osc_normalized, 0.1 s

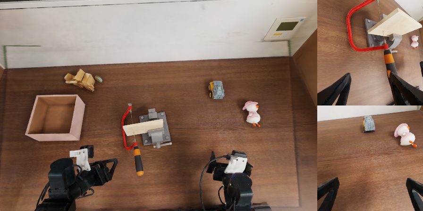R 211 -275 117, 87 -15 -48, -19 -98 -3, 100. L 202 157 156, 59 -50 -63, -4 -80 60, 60. Camera 73 -21 868, 44 -1 -90, -5 -100 -1

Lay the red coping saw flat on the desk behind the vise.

[0.000, 0.000, 0.000, 0.000, 0.000, 0.000, -1.00, -0.006, -0.025, -0.003, -0.046, 0.066, -0.008, -0.20]
